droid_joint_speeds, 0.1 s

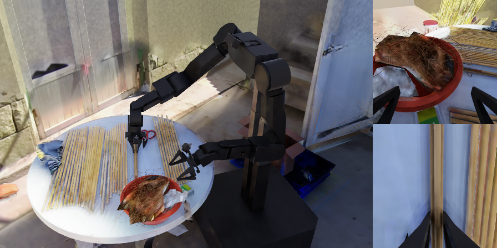R joints -47 12 39 -39 -4 59 41, 542 -125 14, 13 24 -96, 97 -22 8, 17. L joints -4 -4 2 105 5 0 -32, 443 235 144, 93 1 -37, 1 -100 1, 99. Camera 820 1425 1241, -28 -78 -56, -94 34 0

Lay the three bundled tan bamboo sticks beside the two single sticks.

[0.02, 0.07, -0.09, -0.19, -0.20, 0.12, 0.29, 0.88, 0.00, 0.00, 0.00, 0.00, 0.00, 0.00, 0.00, 0.01]
